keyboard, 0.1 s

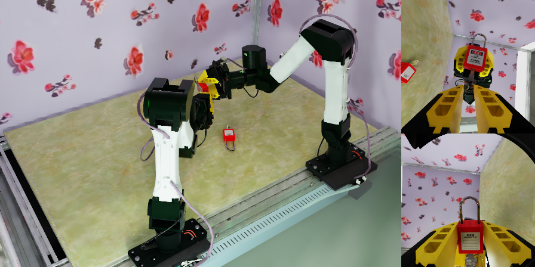R 6 711 1231, -98 9 -19, 7 99 14, 38. L 25 719 1155, 40 -3 92, -19 -98 5, 17. Camera 900, 0 59 81, 100 0 0

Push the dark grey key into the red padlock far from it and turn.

R> x38 L> a1 w2 x17
